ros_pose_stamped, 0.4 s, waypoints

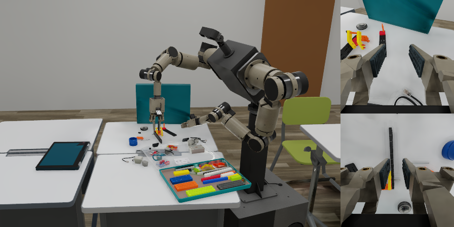R 452 -125 75, 5 5 -100, 100 -1 5, 21. L 278 -94 79, 12 -88 -47, -99 -13 -1, 38. Camera 993 1618 833, -32 -88 -34, -94 34 0
right_pose: {position: {x: 0.4523, y: -0.1246, z: 0.0750}, orientation: {x: 0.709, y: 0.704, z: 0.035, w: 0.000}}
right_gripper: {position: 0.0207}
left_pose: {position: {x: 0.2778, y: -0.0935, z: 0.0794}, orientation: {x: 0.643, y: -0.566, z: 0.390, w: 0.338}}
left_gripper: {position: 0.0383}

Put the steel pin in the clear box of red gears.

right_pose: {position: {x: 0.4522, y: -0.1246, z: 0.0751}, orientation: {x: 0.709, y: 0.704, z: 0.035, w: 0.000}}
right_gripper: {position: 0.0224}
left_pose: {position: {x: 0.2656, y: -0.0814, z: 0.0886}, orientation: {x: 0.634, y: -0.573, z: 0.386, w: 0.347}}
left_gripper: {position: 0.0394}
